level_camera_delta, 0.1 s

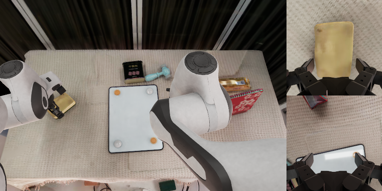R 135 689 232, 1 100 0, -16 0 -99, 85. L -353 816 282, 0 100 0, 72 0 -70, 85. Camera 847, 2 92 39, 100 -3 0

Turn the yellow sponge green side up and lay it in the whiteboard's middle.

R501499499500500500500 L501507505501500500500
